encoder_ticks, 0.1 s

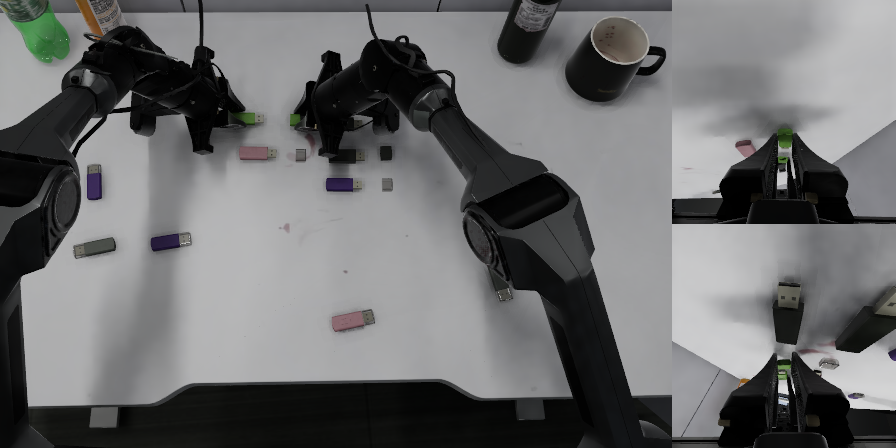R joints 27 152 -126 29 51 100, 493 26 17, 16 51 -84, -98 2 -18, 16. L joints -9 137 -102 -37 48 -75, 495 127 20, 18 -48 -86, 98 2 19, 17. Camera 0 -1 852, 37 -2 -93, 0 -100 2
2360,3773,617,2377,2624,3180,16,1945,3609,888,1625,2594,1199,17

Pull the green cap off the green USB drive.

2355,3774,611,2375,2637,3177,0,1928,3613,884,1614,2605,1200,4
